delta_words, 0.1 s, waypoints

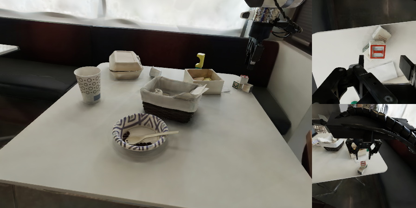R 407 245 745, 0 100 0, -24 0 -97, 60. Camera 358, 3 52 85, 100 -5 0

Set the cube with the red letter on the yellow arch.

R left 1 down 17 tipaway 0 open 1
